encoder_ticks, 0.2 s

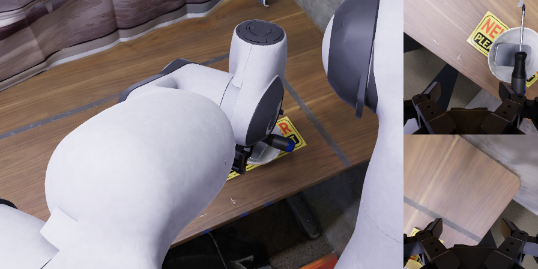R joints 6 18 -51 -127 20 137 -45, 387 -631 155, -1 -1 -100, -85 -53 1, 85. L joints -66 18 12 -113 -9 131 -130, 346 -249 186, -4 -4 -100, 61 -80 0, 85. Camera 12 19 897, 49 -23 -84, -43 -90 0
2120,2251,1465,599,2270,3605,1539,85,1302,2251,2185,757,1941,3538,564,85

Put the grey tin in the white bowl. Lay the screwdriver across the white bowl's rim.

2120,2251,1465,599,2270,3605,1539,85,1302,2259,2184,767,1940,3535,564,85
